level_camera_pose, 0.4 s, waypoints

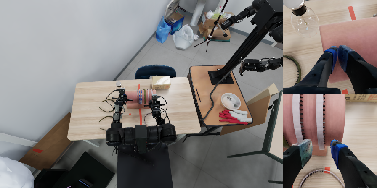R 94 1120 521, -4 64 77, 100 0 6, 23. L -146 1096 564, 12 63 77, 99 -1 -15, 1. Camera 1316, -1 89 46, 100 1 0
R523780380496564577600500506023 L463774391512563577599499485001

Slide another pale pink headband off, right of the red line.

R523782384496564577600500505024 L463778390512564576599500484000
